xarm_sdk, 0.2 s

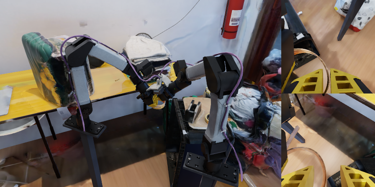R 275 3 95, 7 69 -72, 100 -10 0, 29. L 198 6 91, -7 -66 -75, -100 8 1, 5. Camera -568 -247 721, 75 33 -57, 40 -92 0
right.set_servo_cartesian([275.1, 3.4, 95.2, -179.9, -43.7, 84.4])
right.set_gripper_position(261)
left.set_servo_cartesian([197.7, 5.5, 91.5, 178.9, -41.5, -94.0])
left.set_gripper_position(42)

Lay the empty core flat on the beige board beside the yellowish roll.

right.set_servo_cartesian([274.9, 2.0, 93.2, -179.6, -43.4, 83.8])
right.set_gripper_position(221)
left.set_gripper_position(0)
